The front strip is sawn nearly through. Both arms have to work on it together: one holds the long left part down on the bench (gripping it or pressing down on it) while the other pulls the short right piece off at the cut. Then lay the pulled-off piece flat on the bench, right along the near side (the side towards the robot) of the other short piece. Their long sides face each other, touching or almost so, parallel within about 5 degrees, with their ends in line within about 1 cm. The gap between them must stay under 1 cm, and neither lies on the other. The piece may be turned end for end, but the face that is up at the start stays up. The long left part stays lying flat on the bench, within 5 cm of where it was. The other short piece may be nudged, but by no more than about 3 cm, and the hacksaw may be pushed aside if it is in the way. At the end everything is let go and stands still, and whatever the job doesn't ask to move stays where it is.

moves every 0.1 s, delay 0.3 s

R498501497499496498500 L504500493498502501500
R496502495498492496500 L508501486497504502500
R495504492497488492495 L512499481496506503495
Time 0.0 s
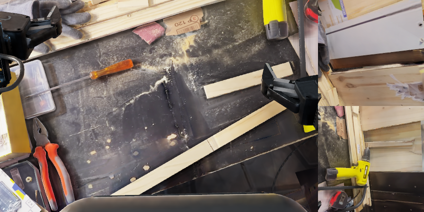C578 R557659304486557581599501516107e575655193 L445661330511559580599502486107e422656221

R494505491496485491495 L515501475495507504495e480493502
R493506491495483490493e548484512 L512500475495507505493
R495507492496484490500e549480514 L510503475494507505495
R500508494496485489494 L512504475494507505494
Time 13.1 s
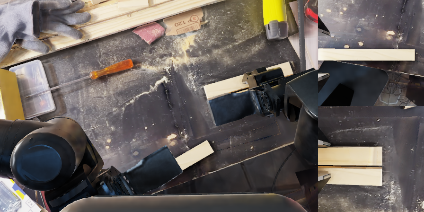C578 R550711301493597523472476593042e615620249 L484691249513599507549500413060e403623261

R500499502
R500499502
R500499502
hold
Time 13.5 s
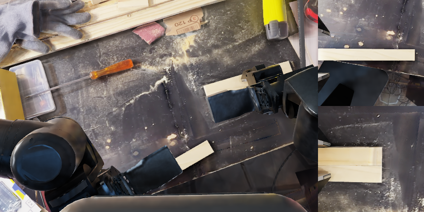C578 R550710302493597524472475593042e614620250 L484691249513599507549500413060e403623261

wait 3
R500495497
R501490495
R506475492500501500509
R510462490500501499509
R510456492501500500515
R510455492501500500510
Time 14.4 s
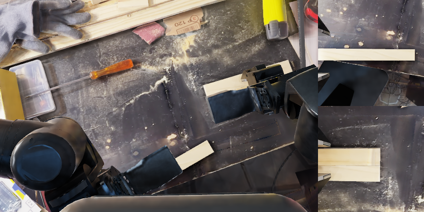C578 R550706300493597523472476593045e616617249 L484691249513599507549500413060e403623261

R508473496501501500506
R503490501
hold
hold
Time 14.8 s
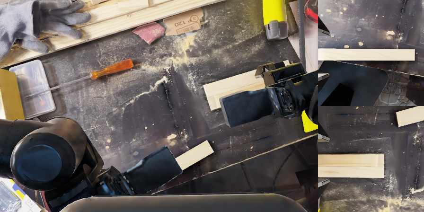C578 R554690297493597524473475593059e621611246 L484691249513599507549500413060e403623261

hold
hold
hold
hold
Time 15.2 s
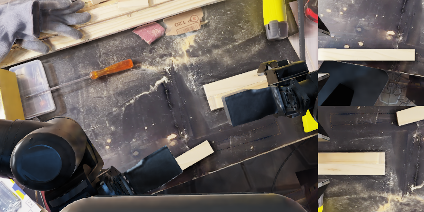C578 R554690297493597524473475593059e622610246 L484691249513599507549500413060e403623261

hold
hold
hold
hold
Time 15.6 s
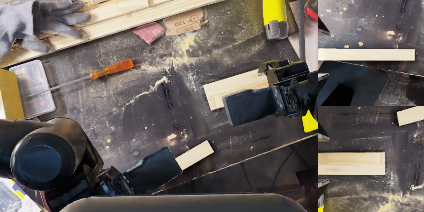C578 R554690297493597524473475593059e622610246 L484691249513599507549500413060e403623261

hold
hold
hold
hold
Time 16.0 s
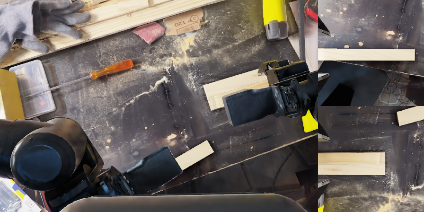C578 R554690297493597524473475593059e622610246 L484691249513599507549500413060e403623261

done
